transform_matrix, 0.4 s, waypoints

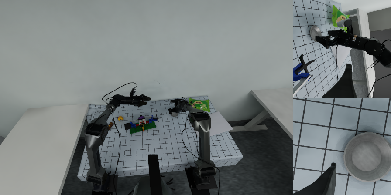R 501 -266 63, 34 4 -94, 13 -99 0, 98. L 447 -2 311, 20 -92 -34, -21 -38 90, 68. Camera -113 7 984, 66 -1 -75, -5 -100 -3
right matrix: 0.933 0.134 0.335 0.501 0.127 -0.991 0.043 -0.266 0.338 0.002 -0.941 0.063; gripper: 0.098
left matrix: 0.957 -0.209 0.200 0.447 0.109 -0.379 -0.919 -0.002 0.268 0.902 -0.339 0.311; gripper: 0.068

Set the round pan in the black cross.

right matrix: 0.931 0.125 0.344 0.513 0.118 -0.992 0.040 -0.265 0.346 0.004 -0.938 0.025; gripper: 0.099
left matrix: 0.957 -0.209 0.202 0.447 0.111 -0.380 -0.918 -0.002 0.269 0.901 -0.341 0.311
